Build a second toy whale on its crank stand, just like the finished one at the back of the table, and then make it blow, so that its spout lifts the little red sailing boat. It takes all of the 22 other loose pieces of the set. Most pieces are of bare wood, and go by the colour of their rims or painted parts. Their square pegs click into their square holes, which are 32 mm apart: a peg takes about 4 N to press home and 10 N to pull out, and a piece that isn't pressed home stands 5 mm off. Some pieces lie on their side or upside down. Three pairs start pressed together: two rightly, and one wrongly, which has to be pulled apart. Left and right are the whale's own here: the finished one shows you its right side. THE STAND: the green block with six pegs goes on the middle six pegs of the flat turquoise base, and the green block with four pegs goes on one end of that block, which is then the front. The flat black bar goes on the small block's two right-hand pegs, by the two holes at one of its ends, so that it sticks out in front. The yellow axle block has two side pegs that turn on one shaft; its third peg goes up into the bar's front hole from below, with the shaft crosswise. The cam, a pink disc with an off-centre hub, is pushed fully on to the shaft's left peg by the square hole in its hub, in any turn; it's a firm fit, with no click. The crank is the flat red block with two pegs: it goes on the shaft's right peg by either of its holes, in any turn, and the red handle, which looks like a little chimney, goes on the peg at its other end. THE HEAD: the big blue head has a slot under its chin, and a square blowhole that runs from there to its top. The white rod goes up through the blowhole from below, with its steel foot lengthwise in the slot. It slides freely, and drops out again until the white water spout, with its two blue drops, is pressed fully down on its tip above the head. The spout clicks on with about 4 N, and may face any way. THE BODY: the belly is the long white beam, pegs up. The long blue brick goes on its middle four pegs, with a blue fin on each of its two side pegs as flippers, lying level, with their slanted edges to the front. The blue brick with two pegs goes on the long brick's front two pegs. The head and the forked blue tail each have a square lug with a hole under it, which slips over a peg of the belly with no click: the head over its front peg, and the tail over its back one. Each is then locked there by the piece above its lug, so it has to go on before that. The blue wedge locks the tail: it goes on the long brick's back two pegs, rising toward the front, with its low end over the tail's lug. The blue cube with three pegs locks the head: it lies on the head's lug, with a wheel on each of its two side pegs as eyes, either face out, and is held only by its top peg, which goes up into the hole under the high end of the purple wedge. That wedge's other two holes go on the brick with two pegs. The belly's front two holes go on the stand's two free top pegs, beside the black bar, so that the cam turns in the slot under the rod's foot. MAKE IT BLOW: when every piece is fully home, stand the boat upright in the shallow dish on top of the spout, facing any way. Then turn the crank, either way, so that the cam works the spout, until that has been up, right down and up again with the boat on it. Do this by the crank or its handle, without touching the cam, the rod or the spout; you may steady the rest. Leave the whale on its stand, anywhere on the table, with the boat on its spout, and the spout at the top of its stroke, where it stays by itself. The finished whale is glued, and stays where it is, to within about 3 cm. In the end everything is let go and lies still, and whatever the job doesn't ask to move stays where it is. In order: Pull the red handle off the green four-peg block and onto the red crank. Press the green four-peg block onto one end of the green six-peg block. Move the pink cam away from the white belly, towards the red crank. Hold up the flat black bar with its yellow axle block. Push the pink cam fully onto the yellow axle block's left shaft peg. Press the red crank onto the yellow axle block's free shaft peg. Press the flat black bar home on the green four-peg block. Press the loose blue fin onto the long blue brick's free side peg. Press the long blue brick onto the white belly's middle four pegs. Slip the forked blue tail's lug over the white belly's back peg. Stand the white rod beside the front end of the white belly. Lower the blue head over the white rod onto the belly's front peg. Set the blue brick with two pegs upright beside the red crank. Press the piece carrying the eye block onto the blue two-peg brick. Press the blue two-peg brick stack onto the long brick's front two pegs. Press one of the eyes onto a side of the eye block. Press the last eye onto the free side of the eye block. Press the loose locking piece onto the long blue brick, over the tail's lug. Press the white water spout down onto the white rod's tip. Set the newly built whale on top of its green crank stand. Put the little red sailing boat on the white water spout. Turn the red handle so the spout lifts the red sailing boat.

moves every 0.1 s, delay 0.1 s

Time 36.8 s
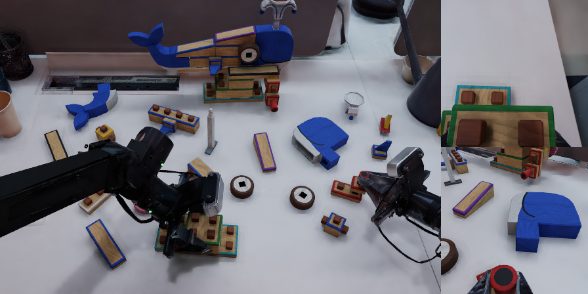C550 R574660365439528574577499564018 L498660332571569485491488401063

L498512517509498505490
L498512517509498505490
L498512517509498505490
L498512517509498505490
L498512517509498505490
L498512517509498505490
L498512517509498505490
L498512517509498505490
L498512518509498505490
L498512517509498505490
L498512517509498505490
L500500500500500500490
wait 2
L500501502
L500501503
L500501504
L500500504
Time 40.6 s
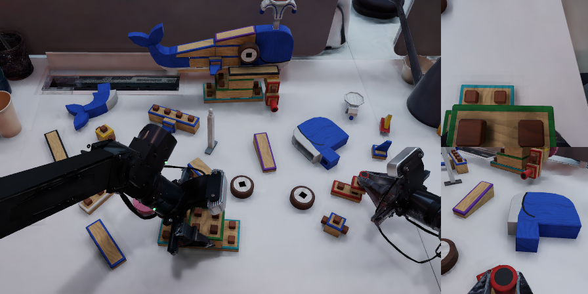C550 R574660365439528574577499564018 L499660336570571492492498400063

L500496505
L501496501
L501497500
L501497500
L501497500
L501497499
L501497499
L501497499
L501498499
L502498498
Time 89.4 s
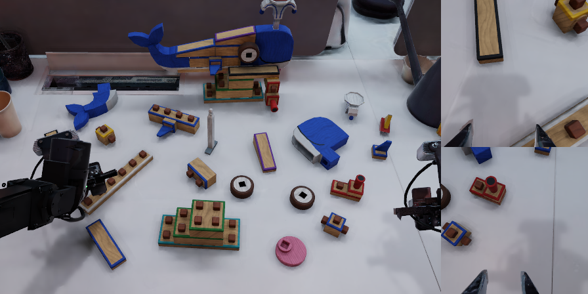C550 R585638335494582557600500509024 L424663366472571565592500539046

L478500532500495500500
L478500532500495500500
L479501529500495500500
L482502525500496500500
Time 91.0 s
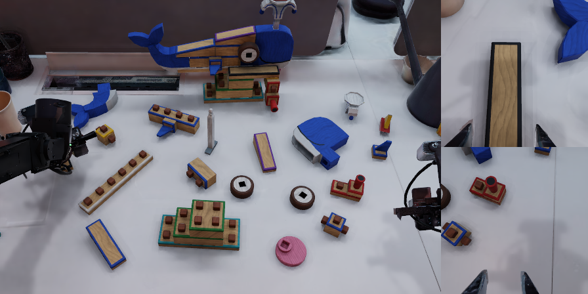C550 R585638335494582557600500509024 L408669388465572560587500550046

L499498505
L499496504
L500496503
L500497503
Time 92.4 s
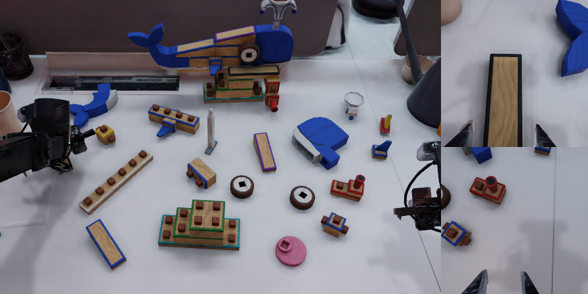C550 R585638335494582557600500509024 L406672392464571561586500551046

L495510509
L497507508
L498506507
L499505504
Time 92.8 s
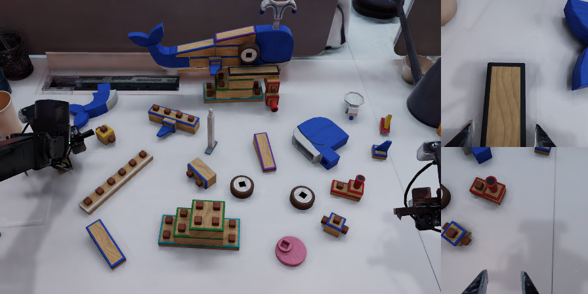C550 R585638335494582557600500509024 L404675396464570561586500551046

L499503502
L500501501500500500473
L500501501500500500473
L501501500499500500484
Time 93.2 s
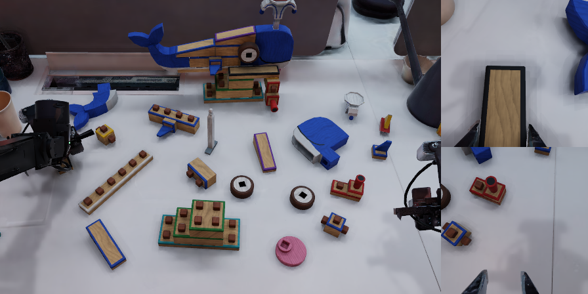C550 R585638335494582557600500509024 L403676396464570561586500551031

L501501500499500500488
L500501499499500500488
L500501499500500500488
L500490499
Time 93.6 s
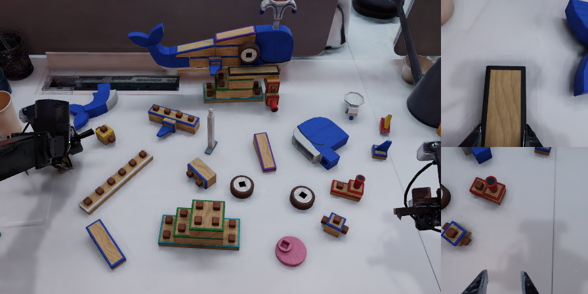C550 R585638335494582557600500509024 L403675396464571561586500551031

L501479499
L504476499499508500490
L506474502501515500490
L509480503501520500490
L511485502501521501490
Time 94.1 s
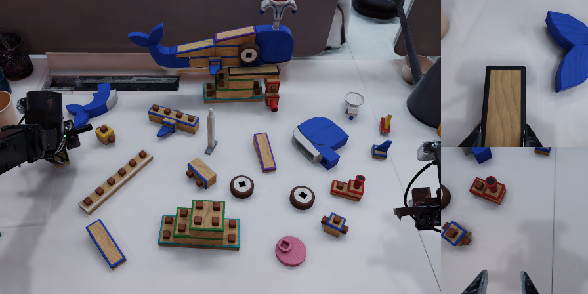C550 R585638335494582557600500509024 L405668396473572565592500538031

L514486502501522501490
L515485503501523501490
L516485503501523500490
L515487502501523500490
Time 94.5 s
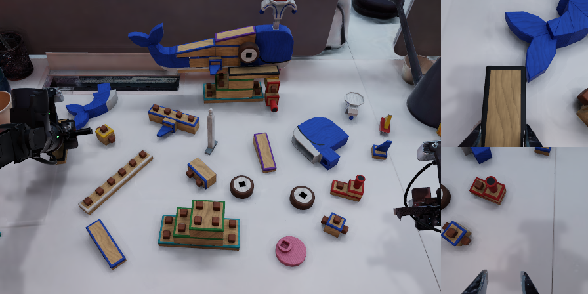C550 R585638335494582557600500509024 L410666397492572569599500512031

L515487502501523501490
L517486502502523501490
L518487502502523500490
L518489501501523500490
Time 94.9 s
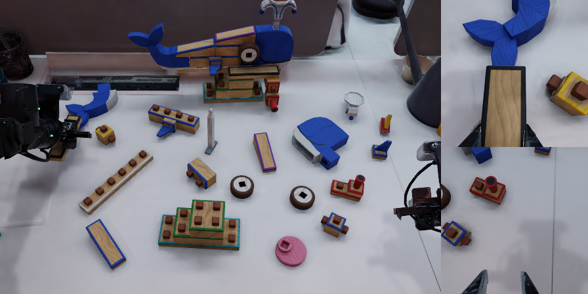C550 R585638335494582557600500509024 L415663397510572569599500485031

L517490501501523500490
L518495499500523500490
L519497498499523500490
L519497499499523500490
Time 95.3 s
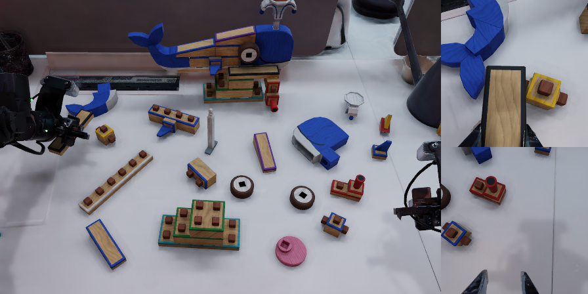C550 R585638335494582557600500509024 L420660398528571564591500459031

L519499498500523499490
L517501497500522499490
L513502497499516499490
L509503497499509499490
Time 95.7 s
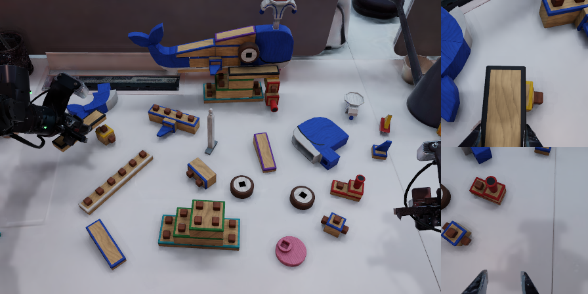C550 R585638335494582557600500509024 L425660399542572555579500439031

L506504497500504499490
L505505499500502498490
L505506499
L505506500
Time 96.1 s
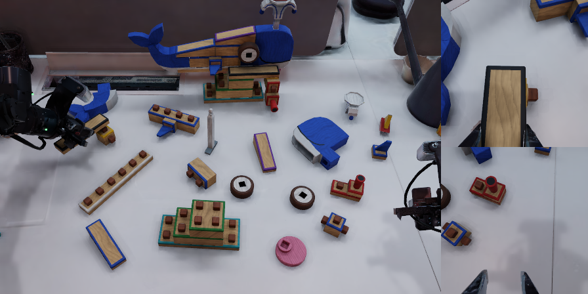C550 R585638335494582557600500509024 L426662398543572554578500437031

L504503500
L504500500
L504498500
L504498500
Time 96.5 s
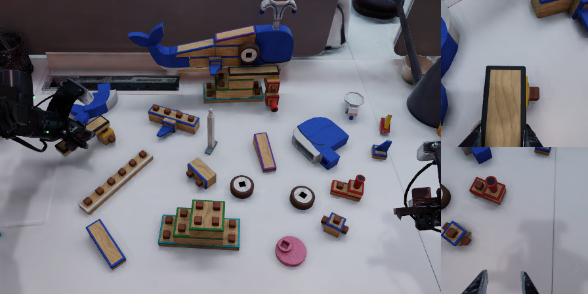C550 R585638335494582557600500509024 L426664398543572554578500437031

L504498499
L504498499
L503499500
L502498500
hold
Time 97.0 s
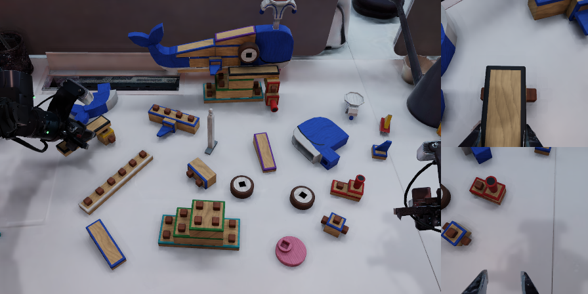C550 R585638335494582557600500509024 L426664398545572554577499437031

hold
hold
L500501499
L500502499501500499490
L500502499
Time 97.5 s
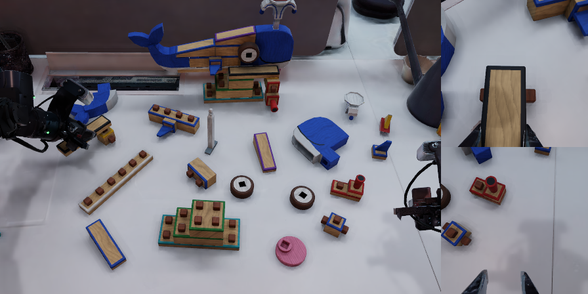C550 R585638335494582557600500509024 L427665398545571554577499436031

L500500500
L500500499
L499500499
L499500499
